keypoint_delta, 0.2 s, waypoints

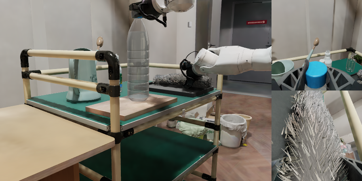R 269 188 1250, -16 47 87, 42 -77 49, 82. L 6 -100 921, -47 19 86, 88 0 48, 24. Camera 262, 0 19 98, 100 0 0

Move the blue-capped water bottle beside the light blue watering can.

R500500499499504498502497503 L500484500479496488521496512
